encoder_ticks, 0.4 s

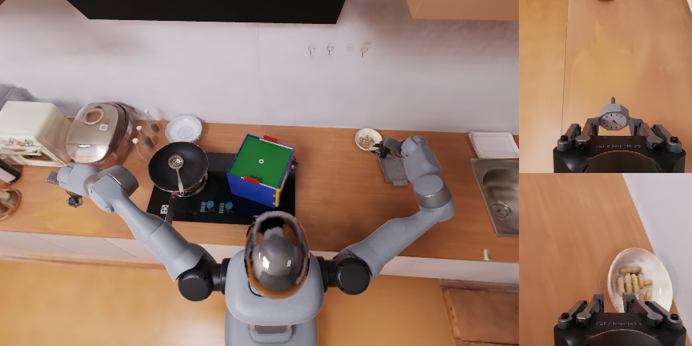R joints -137 -37 58 53 59 12 -37, 660 -546 74, 57 19 -80, 79 -41 46, 24. L joints 115 49 16 -63 147 28 -19, 373 857 139, 6 50 -86, 99 -16 -2, 40. Camera -138 24 1257, 49 1 -87, -2 -100 -2
489,1625,2713,2646,2715,2185,1631,24,3357,2611,2235,1334,3722,2364,1834,40

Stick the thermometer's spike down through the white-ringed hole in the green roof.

488,1625,2712,2647,2715,2185,1629,24,3248,2752,2265,1208,3653,2360,1729,0
